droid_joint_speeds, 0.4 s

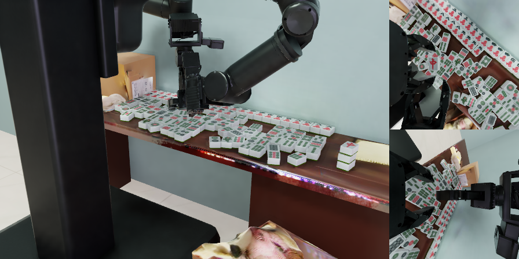R joints -44 -61 124 -119 -33 -22 -47, 229 -73 98, 67 60 -44, 67 -74 1, 51. L joints -71 14 -98 -94 142 52 72, 268 -39 108, 0 1 -100, -74 -67 0, 45. Camera -800 -779 534, 77 50 -39, 55 -84 0

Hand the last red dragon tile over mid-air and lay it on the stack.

[-0.03, 0.05, -0.03, 0.00, -0.06, 0.05, 0.00, 0.38, 0.00, 0.00, 0.00, 0.00, 0.00, 0.00, 0.00, 0.61]
